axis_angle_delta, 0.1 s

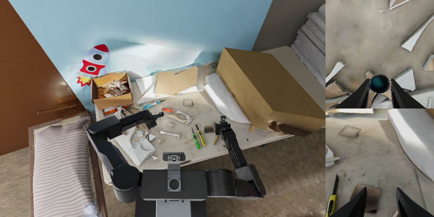R 449 -321 108, 79 18 -58, 22 -98 0, 41. L 447 136 81, 9 -14 -99, -90 -44 -2, 30. Camera -110 25 1355, 47 3 -88, 2 -100 -2

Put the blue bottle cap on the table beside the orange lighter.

right position: 0.0 0.0 0.0; rotation: 0.41 -0.45 0.79 0.1; gripper: 4.2
left position: 3.0 -2.2 -1.3; rotation: 0.00 0.10 0.99 5.4; gripper: 1.9
